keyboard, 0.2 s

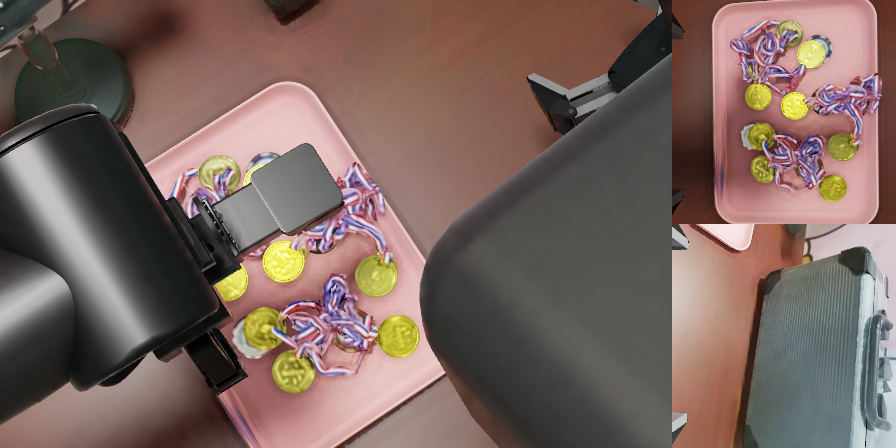R 182 798 298, -60 58 56, 69 1 73, 107. L -111 802 82, 1 100 0, 53 0 -85, 100. Camera 946, 0 98 18, 100 0 0

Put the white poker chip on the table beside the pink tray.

L> d7 f22 s3 e5 x42
